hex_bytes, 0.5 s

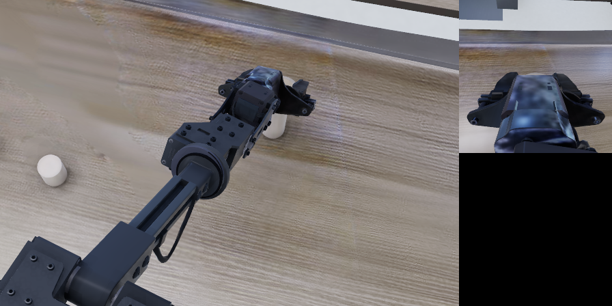R 54 734 377, 34 67 66, 93 -15 -33, 41. Camera 836, 0 93 38, 100 0 0

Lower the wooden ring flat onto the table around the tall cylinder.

7BC8047F17AE9CA90C51D
